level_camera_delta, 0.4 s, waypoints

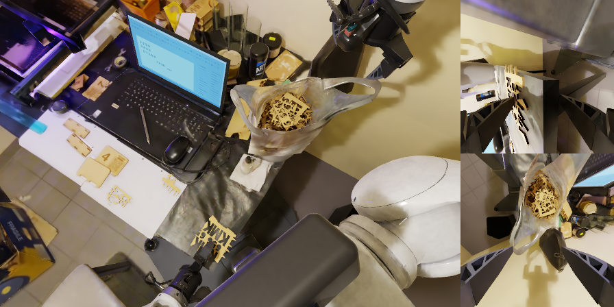R 251 424 345, 9 99 10, -56 -3 83, 89. L -72 873 -32, 44 61 66, -34 80 -50, 89. Camera 848, 0 95 32, 100 0 0

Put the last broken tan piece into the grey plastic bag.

R524497504503507499501 L498507497498500501498
